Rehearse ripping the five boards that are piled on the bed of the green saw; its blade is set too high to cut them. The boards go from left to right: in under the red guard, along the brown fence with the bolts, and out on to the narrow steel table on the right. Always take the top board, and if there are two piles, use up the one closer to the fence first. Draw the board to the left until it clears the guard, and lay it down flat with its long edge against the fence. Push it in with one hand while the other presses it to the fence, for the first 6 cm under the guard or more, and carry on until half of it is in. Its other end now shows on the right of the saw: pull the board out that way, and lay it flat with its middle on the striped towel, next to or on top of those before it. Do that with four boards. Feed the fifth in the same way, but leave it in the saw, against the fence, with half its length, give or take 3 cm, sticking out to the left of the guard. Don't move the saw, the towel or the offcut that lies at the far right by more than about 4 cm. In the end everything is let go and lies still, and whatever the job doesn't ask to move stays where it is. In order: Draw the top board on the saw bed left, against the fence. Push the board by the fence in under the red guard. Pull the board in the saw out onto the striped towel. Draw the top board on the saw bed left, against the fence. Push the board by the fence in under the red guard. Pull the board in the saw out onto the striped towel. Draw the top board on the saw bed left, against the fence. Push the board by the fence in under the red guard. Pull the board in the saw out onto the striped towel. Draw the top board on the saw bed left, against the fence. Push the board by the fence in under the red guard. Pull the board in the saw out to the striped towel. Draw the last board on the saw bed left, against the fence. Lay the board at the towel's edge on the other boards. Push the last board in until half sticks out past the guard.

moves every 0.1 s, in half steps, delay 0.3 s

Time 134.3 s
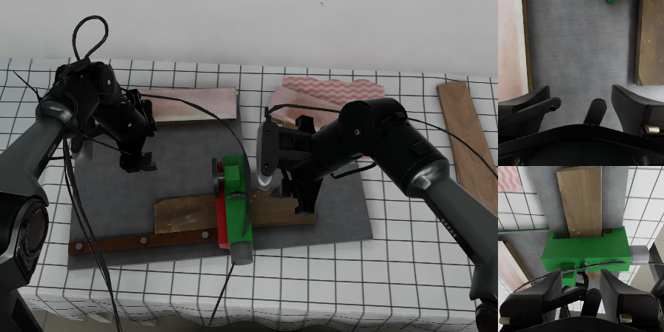C565 R506681327457590507500507400050 L452699356520598509507507400072

R490570503492490495507 L506496550503502490500
R490562501492490495515 L505496542501502490505
R488556499494490495514 L505496542501502492505
R486556501494490495506 L508494544503502492500
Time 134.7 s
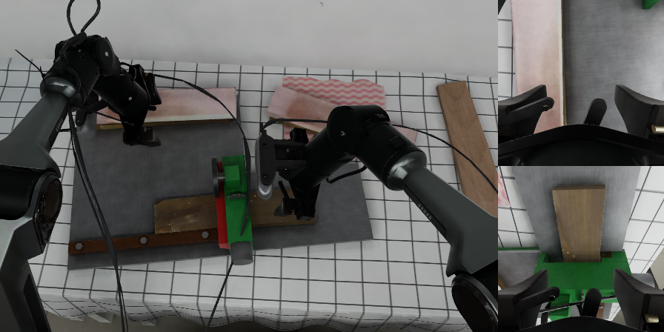C565 R506695328461592499507502400072 L452700368525596511505510401077

R488544503496492496500 L507494532501500494500
R492526505498494498500 L504494526501500494500
R496516502 L504494522501500494500
R496510502 L504494522501500494500
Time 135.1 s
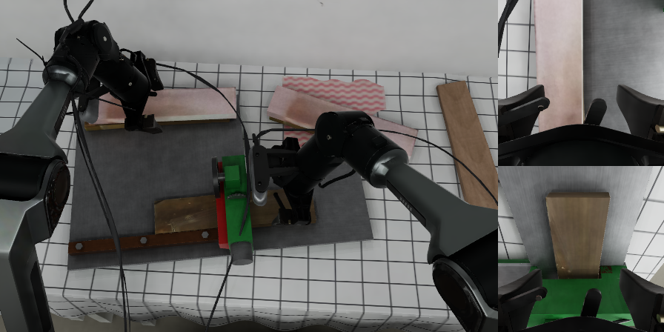C565 R505702327464593495511499401085 L453700375528595511504511401082

R498510502 L504494520501502494500
R498510500 L505494518501502494500
R498510500 L505494518501500494500
R498508500 L505494518501500494500
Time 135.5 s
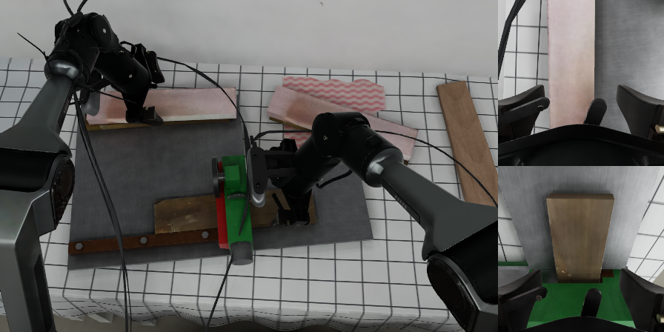C565 R504703328464593495512499401085 L453700378529595512504511401082

R498506500 L503494512
L502494506
L502494502
L504494502
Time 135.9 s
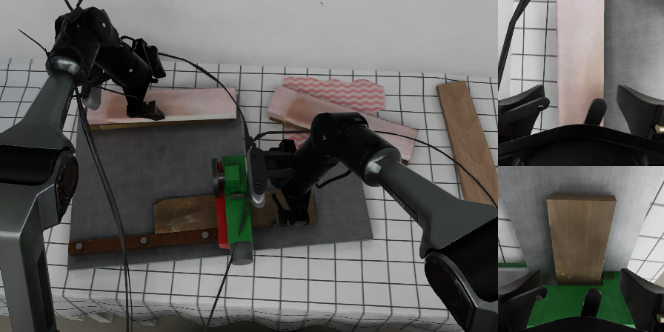C565 R504704328464593494513499401085 L453700381531594512504511401082

L504494502
L504494502
L502494502
hold
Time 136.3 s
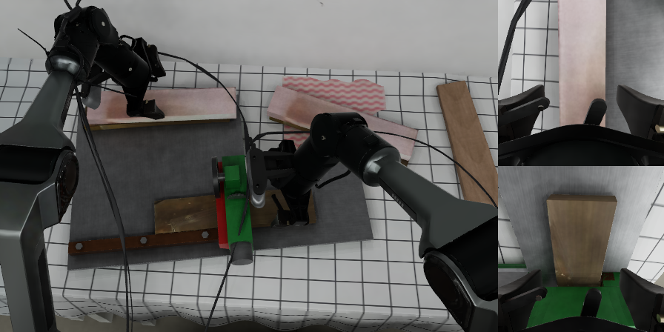C565 R504704328464593494513498401085 L453700381531594512504511401082

hold
hold
hold
R500514502 L500516498496500500500
